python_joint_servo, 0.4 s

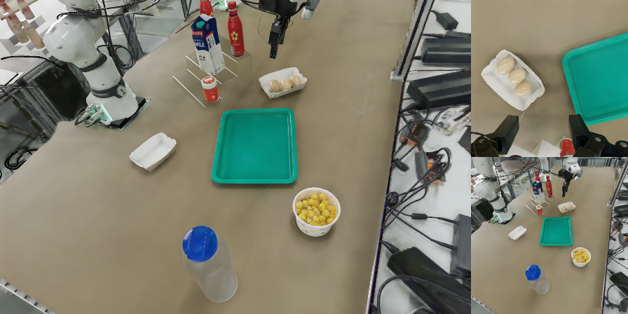R joints 12 24 10 -90 -2 105 20, 585 232 225, -16 -1 -99, 6 -100 0, 64. Camera 880 -597 728, -35 55 -76, 90 41 -12
arm.servo_j([0.209, 0.417, 0.177, -1.579, -0.033, 1.841, 0.345])
arm.gripper.move(0.064)

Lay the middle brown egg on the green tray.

arm.servo_j([0.260, 0.562, 0.185, -1.467, -0.046, 1.855, 0.407])
